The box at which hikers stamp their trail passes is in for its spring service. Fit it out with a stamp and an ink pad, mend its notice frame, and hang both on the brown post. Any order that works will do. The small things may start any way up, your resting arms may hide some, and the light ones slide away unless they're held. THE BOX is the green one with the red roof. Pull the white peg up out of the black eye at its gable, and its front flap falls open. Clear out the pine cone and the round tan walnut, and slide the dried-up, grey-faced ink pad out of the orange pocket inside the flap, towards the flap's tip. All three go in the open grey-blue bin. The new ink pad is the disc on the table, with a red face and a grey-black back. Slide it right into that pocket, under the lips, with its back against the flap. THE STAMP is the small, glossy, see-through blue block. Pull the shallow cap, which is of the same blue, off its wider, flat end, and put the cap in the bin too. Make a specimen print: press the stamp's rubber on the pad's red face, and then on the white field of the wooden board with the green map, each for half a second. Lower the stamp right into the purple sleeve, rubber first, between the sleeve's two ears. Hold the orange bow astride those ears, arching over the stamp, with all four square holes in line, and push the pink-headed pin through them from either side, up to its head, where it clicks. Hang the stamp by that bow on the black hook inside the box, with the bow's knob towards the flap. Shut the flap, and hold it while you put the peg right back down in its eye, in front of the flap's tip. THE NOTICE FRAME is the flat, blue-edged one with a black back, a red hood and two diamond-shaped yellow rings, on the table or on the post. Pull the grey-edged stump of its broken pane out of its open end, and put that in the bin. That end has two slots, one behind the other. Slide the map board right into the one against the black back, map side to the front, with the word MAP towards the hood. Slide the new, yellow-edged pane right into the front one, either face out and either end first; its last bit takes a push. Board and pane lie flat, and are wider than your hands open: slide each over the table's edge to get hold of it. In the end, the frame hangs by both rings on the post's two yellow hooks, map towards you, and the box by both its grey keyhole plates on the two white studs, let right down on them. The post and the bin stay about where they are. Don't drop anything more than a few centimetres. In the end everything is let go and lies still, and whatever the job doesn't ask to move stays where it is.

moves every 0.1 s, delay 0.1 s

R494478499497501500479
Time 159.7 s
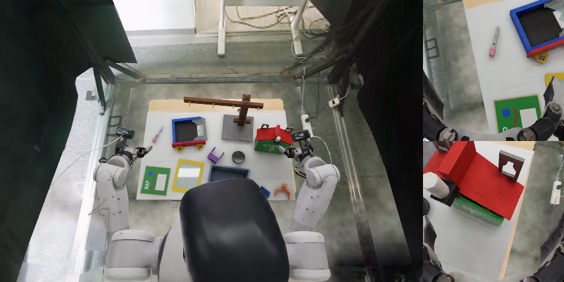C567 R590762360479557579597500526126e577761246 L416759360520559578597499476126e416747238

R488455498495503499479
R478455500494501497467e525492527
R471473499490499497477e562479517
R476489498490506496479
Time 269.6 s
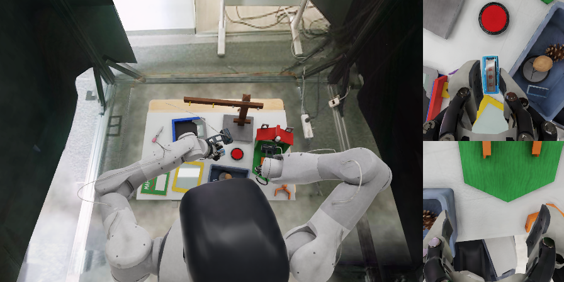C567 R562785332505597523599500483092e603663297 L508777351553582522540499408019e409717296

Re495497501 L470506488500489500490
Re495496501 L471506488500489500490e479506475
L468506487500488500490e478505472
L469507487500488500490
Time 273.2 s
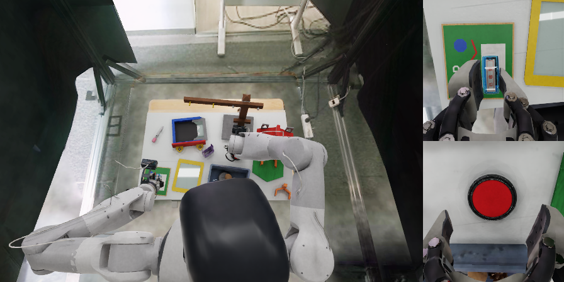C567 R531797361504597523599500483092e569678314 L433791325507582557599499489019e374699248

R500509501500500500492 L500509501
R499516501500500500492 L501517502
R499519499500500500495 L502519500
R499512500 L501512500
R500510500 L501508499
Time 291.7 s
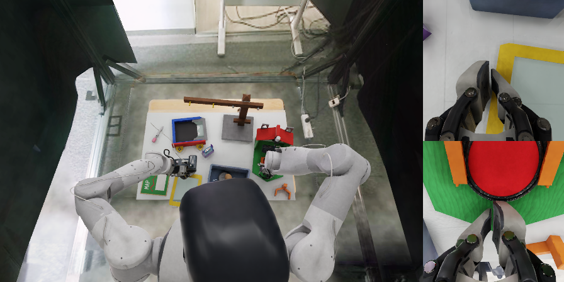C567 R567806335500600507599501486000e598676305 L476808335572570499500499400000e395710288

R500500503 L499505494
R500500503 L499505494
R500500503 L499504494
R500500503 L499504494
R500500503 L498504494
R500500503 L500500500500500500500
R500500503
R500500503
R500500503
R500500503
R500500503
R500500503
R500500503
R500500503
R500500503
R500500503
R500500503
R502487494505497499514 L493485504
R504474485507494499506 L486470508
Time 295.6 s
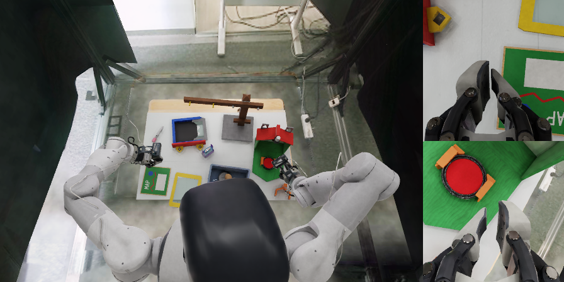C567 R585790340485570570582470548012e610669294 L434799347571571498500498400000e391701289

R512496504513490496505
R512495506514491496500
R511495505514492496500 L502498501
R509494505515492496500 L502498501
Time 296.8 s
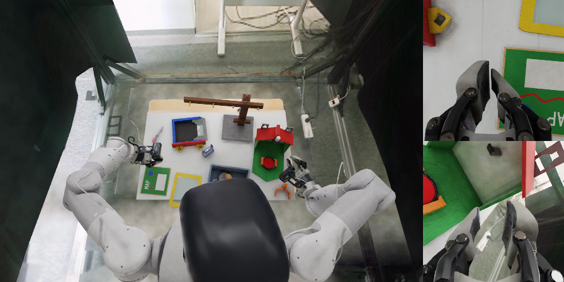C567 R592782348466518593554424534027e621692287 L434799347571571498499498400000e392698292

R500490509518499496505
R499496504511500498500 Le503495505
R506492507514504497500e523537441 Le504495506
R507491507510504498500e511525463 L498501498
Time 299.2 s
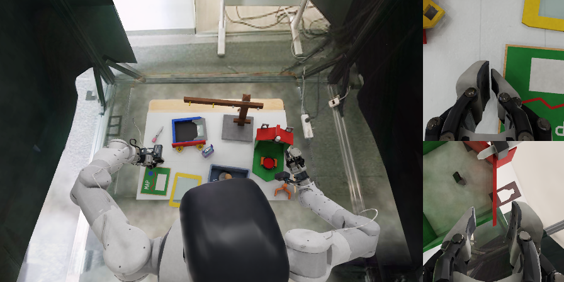C567 R590775355462474589544411493037e625726257 L434806347571570498499498400000e398701296

L499508499
L499505499
L499504499
L498503494
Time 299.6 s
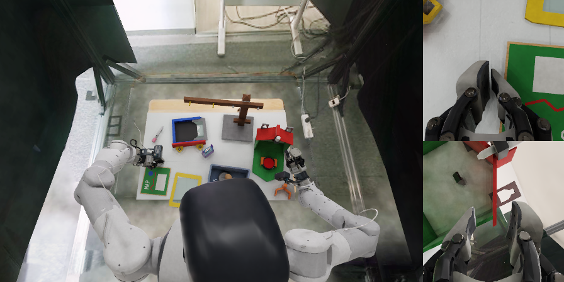C567 R590775355462474589544411493037e625726257 L434808347571570498499498400000e399703296

L498503489
L498502484
L497502483
L497504481
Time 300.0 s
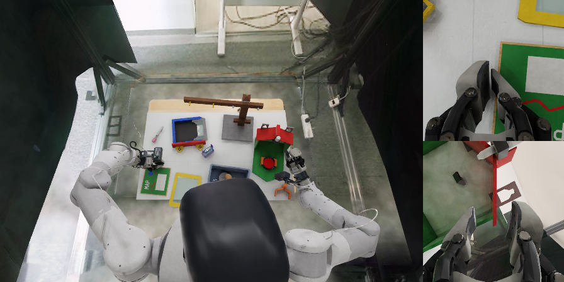C567 R590775355462474589544411493037e625726257 L434808344571570499499499400000e397702295

L497504479
L496504477
L496504476
L495504475e488494488
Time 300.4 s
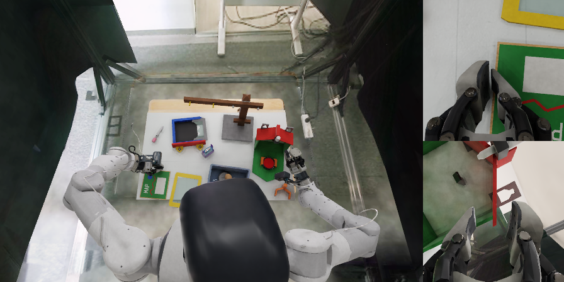C567 R590775355462474589544411493037e625726257 L434808339572570499499499400000e393699292

L495502476
L496504484
L497504490
L497503490
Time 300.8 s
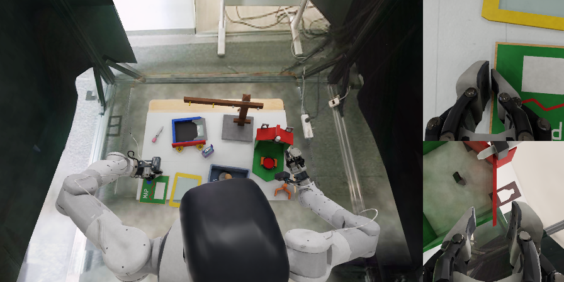C567 R590775355462474589544411493037e625726257 L433808333572570499499499400000e389697289

L497503488
L496503488
L496503489
L496503489
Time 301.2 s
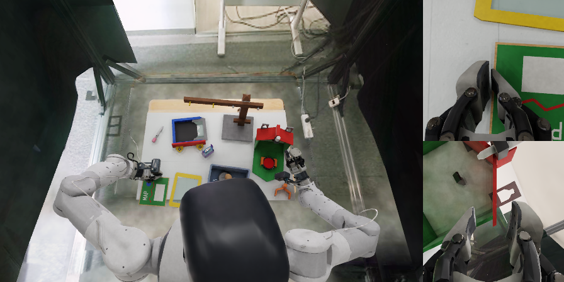C567 R590775355462474589544411493037e625726257 L433808330572570499499499400000e388697287

L497504491
L497504494
L497504495
L497504495
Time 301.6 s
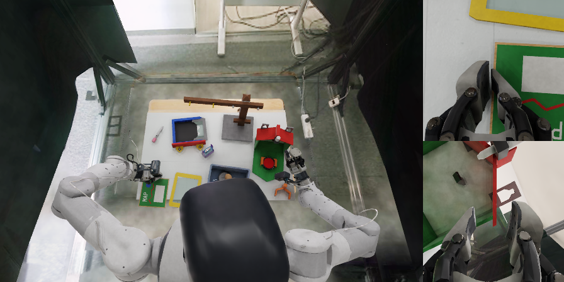C567 R590775355462474589544411493037e625726258 L433808329572570499499499400000e387696286

L497504495
L497504495
L497503495
L500500500500500500500
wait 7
R495496511500499500493
R491494519500499499493
R493493518501500499495
R495495514
R495497513e496507498
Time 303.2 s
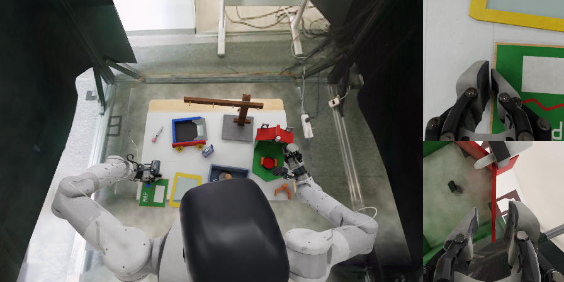C567 R587773361461474588544410493031e624726260 L433808329572570499499499400000e387696286

R495497512e496508497
R500497509
R500498507
R499498507
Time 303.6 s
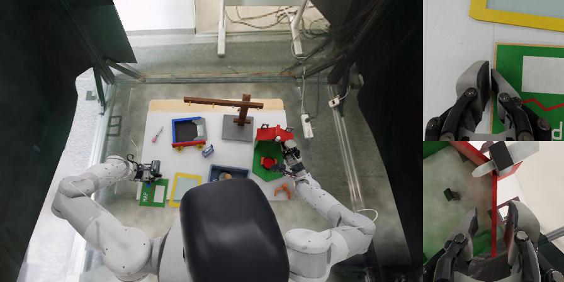C567 R585772365461474588543410493030e623729260 L433808329572570499499499400000e387696286

R498498507
R498498507e497506496
R498498507e497507495
R501498506
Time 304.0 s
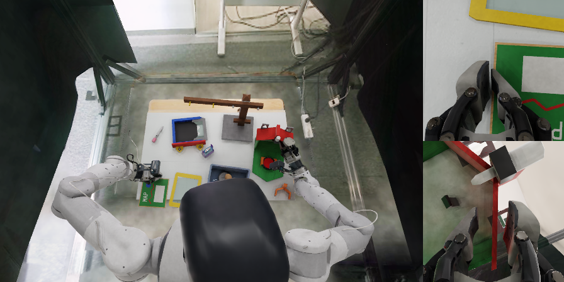C567 R584772367460474588543410493030e622730260 L433808329572570499499499400000e387696286

R501500504499501500470
R501501502499501500470
R501499501500500500483
R500502499499500500495
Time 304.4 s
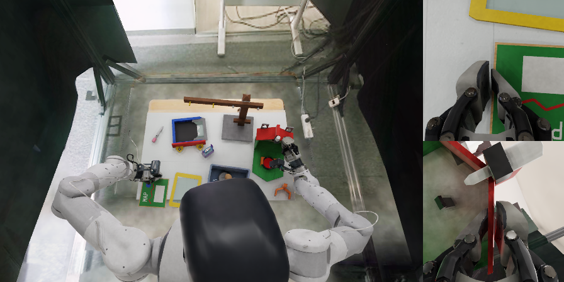C567 R584771369462474589543410492006e622730260 L433808329572570499499499400000e387696286

R500502500499500500495
R500502500499500500495
R500502499
R500502499
R500502499
R500502499
R500502499
R500502500
R500502500
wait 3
R500486498 L498485508499496501514
R500471497 L495470516499492501506
R499459496 L495474523501489500506
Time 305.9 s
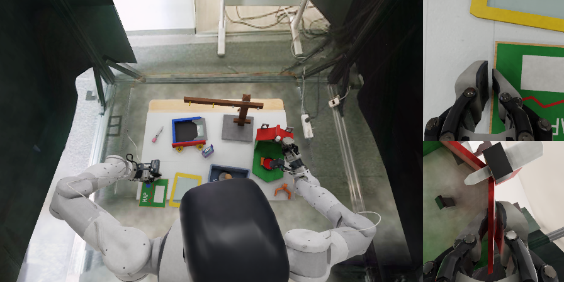C567 R584769368462476589543410495006e624728259 L432805330570571500503497400005e386694285

R499456496 L496488522500488501500
R499460496e512481487 L496496517499489501500
R488465501e506491491 L495495520500488501506
R477469505503499501495 L493496521499487502506
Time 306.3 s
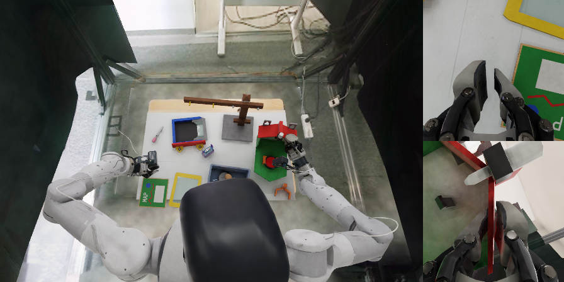C567 R583755366461477589543410495006e629719255 L429801338567573511521496402008e384691283

R475473504503498501495 L495496518499489501500
R474482508 L496496517500490501506
R469489512 L495496518500489501506
R464492512 L495495519500489501500
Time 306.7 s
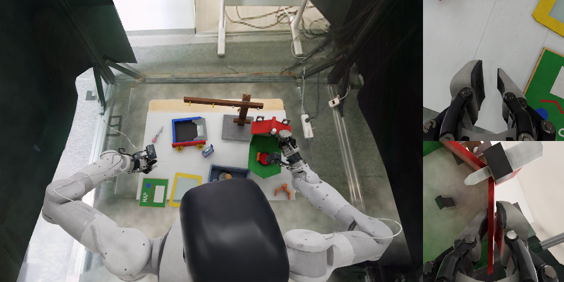C567 R575750368460476589542409495006e629719255 L427801344563576519535495406014e383690282

R478492508 L498496513500493500500e498502496
R479492508502499502495e490517503 L498496513500493500506e498503496
R472494511e486521506 L495497516500490501506
R467493512502499502495 L494496519500488501500
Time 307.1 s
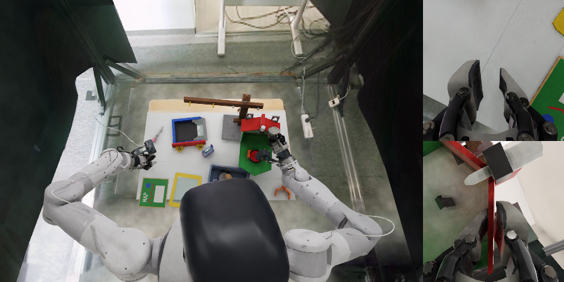C567 R563750372459476588542409495006e625726258 L426801349558577526547494412020e383691282

R481492509 L498496511500493500500
R481492510 L498497512500493501505
R473494512 L495497517500490501505
R464493512502499501495 L496495520500489501500
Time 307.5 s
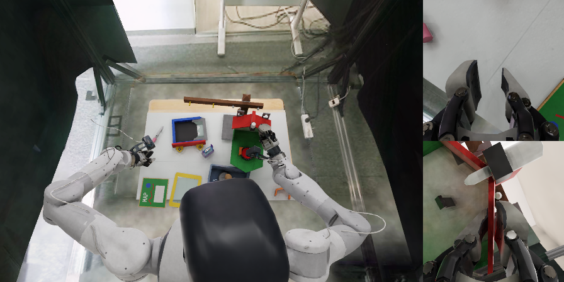C567 R551750376459476588543410496006e619732262 L423801355551579533560495420026e383691282

R480493508 L498496513500493501500
R495492504e494506500 L497496517500491501506
R502493503e498504498 L494497524499485502506
R502493502 L494495526500485502509
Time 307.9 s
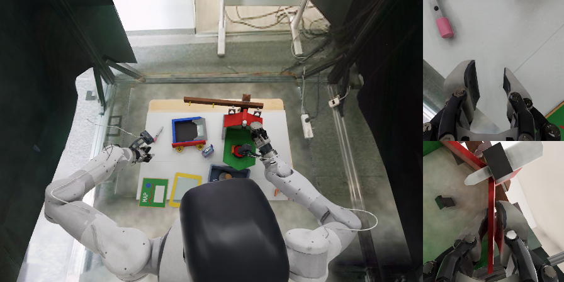C567 R544750379458476587543410496006e615736266 L420801361543581539572495431031e384691283

R501493502 L495495522500488501507
R501493502 L496496519500490501500
R501493502 L499496513501494501500
R501493502 L500496510500495500506
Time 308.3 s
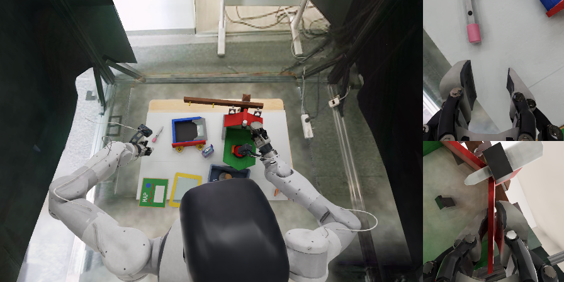C567 R544750379458476587543410496006e615737265 L418800369533583545583497444039e385692285

R501493502 L498497510500494500505
R500493501 L499496512501495501500e501505501
R501492501 L499497510500495500500
R500494501 L500497509501495499500
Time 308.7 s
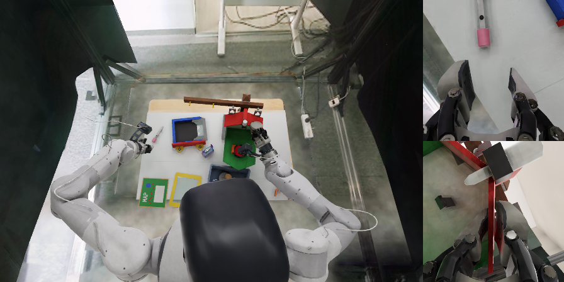C567 R544750379458476587543410495006e615737265 L417800372529584546587498450043e386693286

R500494501 L498497509501495500500
R501495501 L499498509500496501500
R501495501 L500498507
R501495501 L502497505
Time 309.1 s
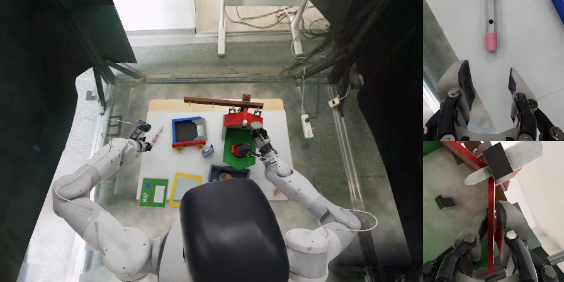C567 R544749379458476587543410495006e615737265 L416800374525585547590498455043e387694287

R501495501 L501497504
R501495501 L502497504
R500496501 L501497502
R500497501 L501498502
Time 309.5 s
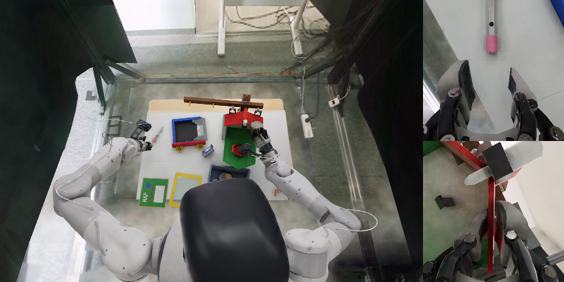C567 R544749379458475587543410495006e615737265 L416800374525584547590498456043e387694287

R500498500 L501498502
L500498502
L500498502
L500498502
L501498501
L501498501
hold
L500499501
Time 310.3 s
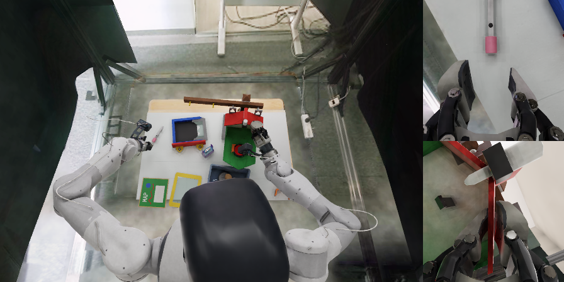C567 R544748379458474587543410494006e614737266 L416799375525584548590498456043e387694287

L500499501
L499499501
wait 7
R500500508
R501500516500499500495
R502500517
R503500513
R501501510
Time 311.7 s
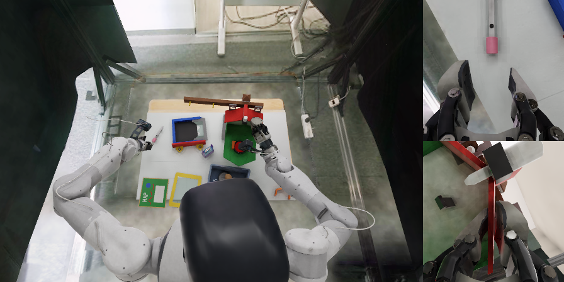C567 R545748384457474587544410495006e613737268 L416799375525584548590498456043e387694287

R501501511
R501501507
R501500503
R501505501
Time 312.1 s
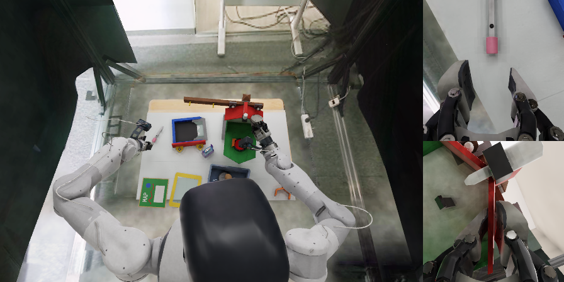C567 R545748387457474587544410495006e611738270 L416799375525584548590498456043e387694287

R501508501
R501511501
R501510501
R501510501
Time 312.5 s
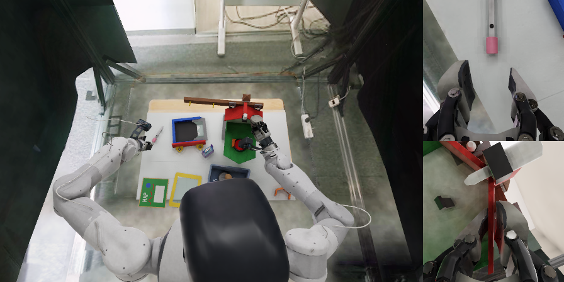C567 R545749387457473586544410494006e611739270 L416799375525584548590498456043e387694287

R501510500
R501512500
R501512500
R501512500
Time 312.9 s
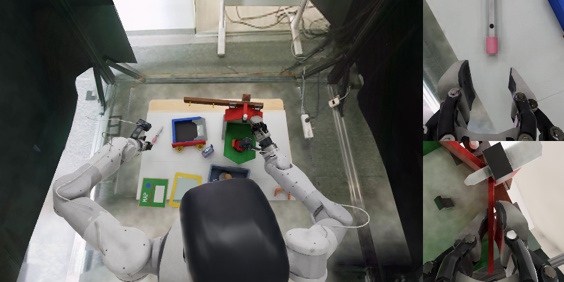C567 R545750387457472586544411493006e610739270 L416799375525584548590498456043e387694287

R501511500
R501511500
R501511500
R500511500
R500511500
R501511500
R501511500
R501511500
R500511500
R500508500
R501505499
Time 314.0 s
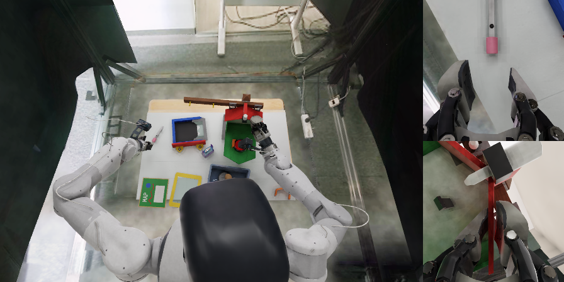C567 R545750387457472586544411492006e610739270 L416799375525584548590498456043e387694287

R501502499
R500499499
hold
hold
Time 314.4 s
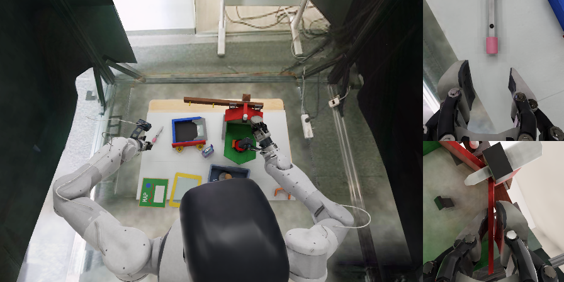C567 R545750386457474587544410494006e611739270 L416799375525584548590498456043e387694287

R501505500
R501508500
R500508500
R499508499
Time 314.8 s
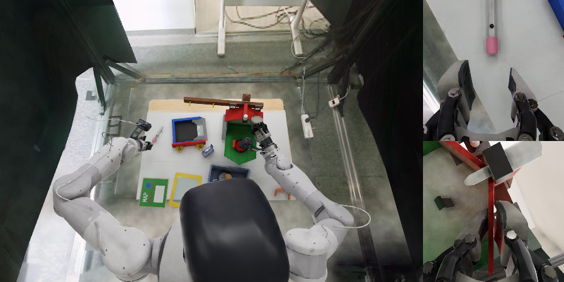C567 R545751387458474587544410494006e610739270 L416799375525584548590498456043e387694287

R499510499
R499510499
R499506500
R499506500
